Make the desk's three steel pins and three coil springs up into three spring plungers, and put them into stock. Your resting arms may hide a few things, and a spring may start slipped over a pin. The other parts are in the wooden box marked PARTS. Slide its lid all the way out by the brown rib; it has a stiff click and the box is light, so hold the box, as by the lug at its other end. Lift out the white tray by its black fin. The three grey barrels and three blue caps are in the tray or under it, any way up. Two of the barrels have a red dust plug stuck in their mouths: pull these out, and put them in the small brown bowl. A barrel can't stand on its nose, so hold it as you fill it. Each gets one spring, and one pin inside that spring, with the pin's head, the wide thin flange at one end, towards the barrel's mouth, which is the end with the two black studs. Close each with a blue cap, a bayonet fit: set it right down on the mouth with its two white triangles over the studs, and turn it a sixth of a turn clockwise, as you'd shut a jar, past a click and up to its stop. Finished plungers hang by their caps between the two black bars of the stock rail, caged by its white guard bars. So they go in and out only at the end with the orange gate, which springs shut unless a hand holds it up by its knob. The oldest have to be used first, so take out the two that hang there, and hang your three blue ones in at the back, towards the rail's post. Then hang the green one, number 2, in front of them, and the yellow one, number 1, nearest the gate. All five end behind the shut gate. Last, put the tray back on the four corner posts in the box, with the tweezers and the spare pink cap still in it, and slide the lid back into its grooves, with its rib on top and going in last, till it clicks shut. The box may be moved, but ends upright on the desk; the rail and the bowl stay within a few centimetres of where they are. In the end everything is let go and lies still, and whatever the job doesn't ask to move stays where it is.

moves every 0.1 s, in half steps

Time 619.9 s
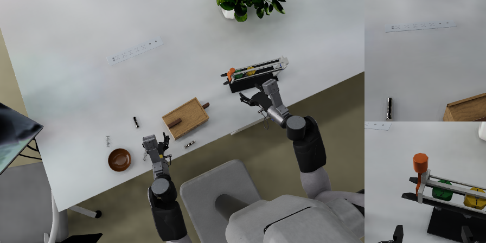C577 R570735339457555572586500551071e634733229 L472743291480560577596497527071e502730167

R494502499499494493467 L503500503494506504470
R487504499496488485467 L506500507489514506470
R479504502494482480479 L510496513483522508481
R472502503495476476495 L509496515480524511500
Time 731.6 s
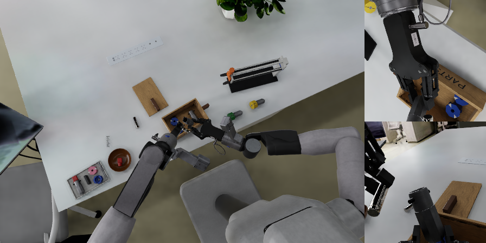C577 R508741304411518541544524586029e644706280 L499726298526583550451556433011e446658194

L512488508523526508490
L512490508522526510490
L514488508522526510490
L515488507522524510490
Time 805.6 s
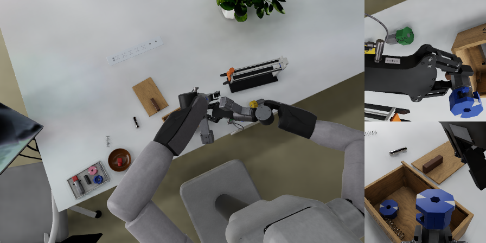C577 R523751320416550521526502597025e652704276 L530728331532584544408539494048e471646236

R527506523502534490490 L517498516491472481500
R528506521501534492490 L514500513491472481500
R528508521502534496490e502528470 L512500512489472480500
R525506522503534497490e497534468 L511500509489472480500
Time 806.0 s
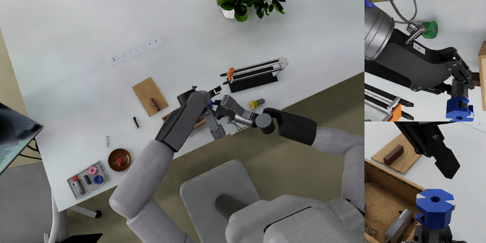C577 R530753327428554544551497586025e654707272 L532728334535582545418550471048e471650237

R526510520504536500490 L509500509489470480500
R524508520505534502490 L510500507489470480500
R524510520506534505490 L509500509489472480500
R522508523510534507490 L510500507489472480500e496528500
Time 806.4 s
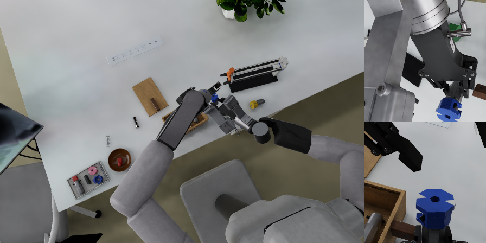C577 R537754333442550565572493569025e652713266 L533728336536581547435558450048e471653238

R523510521509534509490 L507500508489472480500e494528499
R527512523511532509490 L513498506488472477500
R526512525515532511490 L512498508487472479500
R526514525514532513490 L509498509487472479500
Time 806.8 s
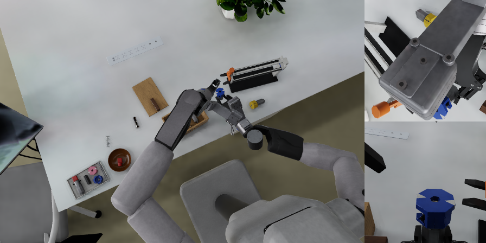C577 R543756339458538582587493548025e647720261 L535728338538579548457561433048e470657237

R525516522516528514490 L509500509487472479500
R527516523518526514490 L509500509489472480500
R527518523517526516490e465530467 L511498509489472480500
R527516523519524517490e459530469 L512498508488474477500
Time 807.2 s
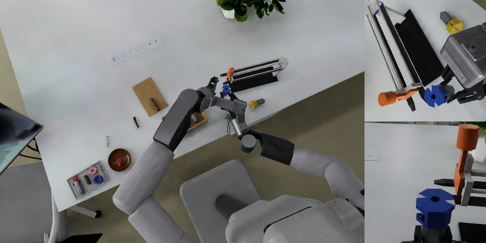C577 R549757345472521594596498529025e641725255 L536728340539578549482559421048e470661238

R517514512510514511490 L514498508488474477500
R504510502 L511498509487472479500
R497496501 L511496509488472477500
R497496501 L513496510488474477500e504532502
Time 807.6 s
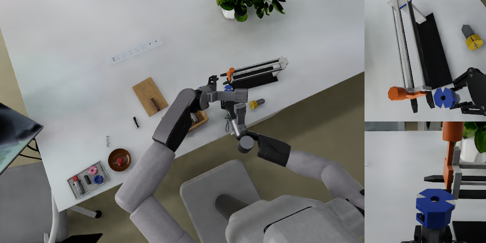C577 R551760346475518595597500526025e639727253 L537727342541576550508552415048e471665238

R497496501 L511500509487474479500
R497496501 L514500508486472476500
R497496501 L513498510486474476500
R497496501 L511498509486474476500
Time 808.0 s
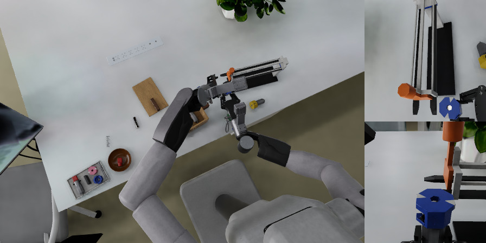C577 R551759346475518595597500526025e639727253 L539728343543575551533539414048e472671238

R499496502 L510496511488472477500
L511498509488474477500
L511498509486474476500
L511498509486474478500
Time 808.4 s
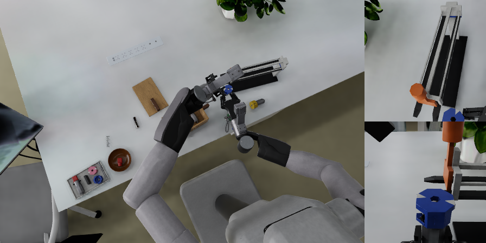C577 R551759346475518595597500525025e639727253 L540728345545573552555523420047e473676238

L511496509486474478500
L511496509486474476500
L511498509486474476500
L511500509486476476500
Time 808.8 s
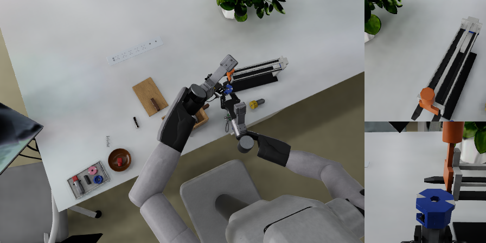C577 R551759346475518595597500525025e639727253 L541727347546571553572505431047e476681239

L510498507491486485500
L505498502498496495500
L504496502
L504496502
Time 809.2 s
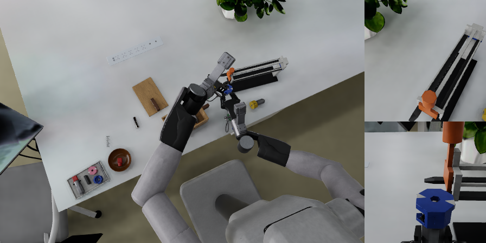C577 R551759346475518595597500526025e639727253 L542727348547570553575500434047e478683239

L502496501
L502496501
L502496501
L502496501
L502496501
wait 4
L519502517
L535506533
L546508540
L538510537
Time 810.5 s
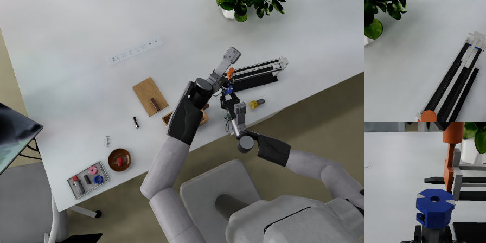C577 R551759346475518595597500526025e639727253 L549728354547570554575500434047e484683244

L532508532
L526506525
L518504514
L511508509499498502500
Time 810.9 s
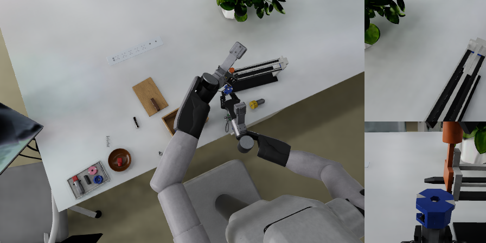C577 R551759346475518595597500526025e639727253 L553730358547570554575500434047e491682247

L509512510
L509514509
L506514505
L506514505
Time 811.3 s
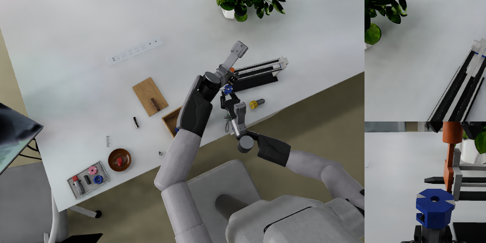C577 R551759346475518595597500526025e639727253 L555731360546570554576500435047e494682249

L506514505
L507516503
L505514502
L504508500
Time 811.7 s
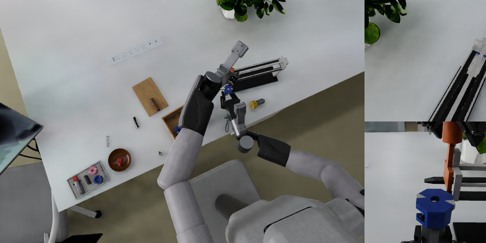C577 R551759346475518595597500526025e639727253 L555733361546570554576500435047e496682249

L503504499
L501504498500502500462
L501504498500502500462
L499504497499500502475
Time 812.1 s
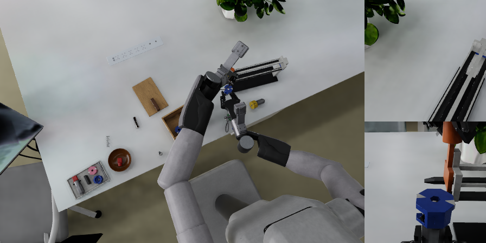C577 R551759346475518595597500526025e639727253 L556733361547570554575500434023e496682249

L498504499499500502487
L498504499500500500487
L498504499500500500487
L498504499
L498504499
L499504497
L499504497
hold
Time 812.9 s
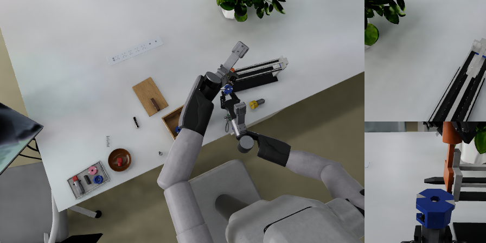C577 R551759346475518595597500526025e639727253 L556733361547570554575501434023e496682249

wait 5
R482500512 L500492500
R463498523 L500480500
R456498529503500499490 L500472500
R460498526 L504468502
